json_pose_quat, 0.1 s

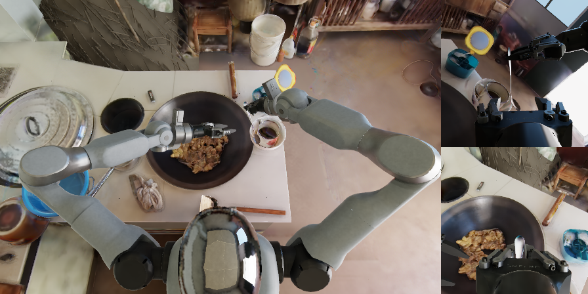R 594 -99 305, 50 40 -77, 57 -82 -5, 18. L 499 -28 289, 32 -86 -41, -63 -51 58, 65. Camera -12 -9 1210, 42 2 -91, 0 -100 -2
{"right": {"position": [0.594, -0.099, 0.305], "rotation": [0.127, -0.899, -0.275, -0.317], "gripper": 0.018}, "left": {"position": [0.499, -0.028, 0.289], "rotation": [0.443, 0.810, -0.219, 0.316], "gripper": 0.065}}

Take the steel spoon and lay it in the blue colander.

{"right": {"position": [0.576, -0.086, 0.315], "rotation": [0.125, -0.899, -0.276, -0.317], "gripper": 0.000}, "left": {"position": [0.505, -0.035, 0.293], "rotation": [0.450, 0.807, -0.223, 0.310], "gripper": 0.063}}
